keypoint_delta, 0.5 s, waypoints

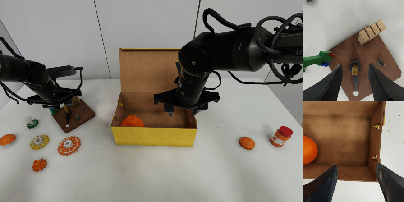R 84 349 330, 0 96 29, 100 0 2, 61. L -337 420 436, -10 91 40, 97 0 24, 41. Camera 491, -1 68 73, 100 2 0

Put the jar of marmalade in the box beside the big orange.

R630504478510487544517489515 L500500500504500501496500499
